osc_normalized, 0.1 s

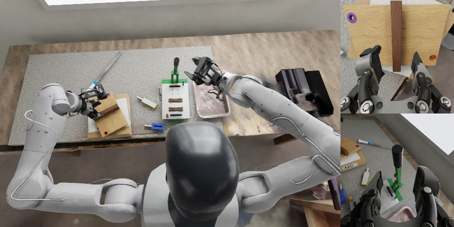R 491 -43 366, 61 77 -19, 79 -55 29, 55. L 401 398 157, 15 -30 -94, -89 -45 0, 51. Camera 57 57 1015, 34 -1 -94, -6 -100 -1

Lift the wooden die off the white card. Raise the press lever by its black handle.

[0.027, 0.048, -0.009, 0.000, 0.000, 0.000, 0.09, 0.013, -0.016, -0.043, -0.001, -0.004, 0.001, 0.16]
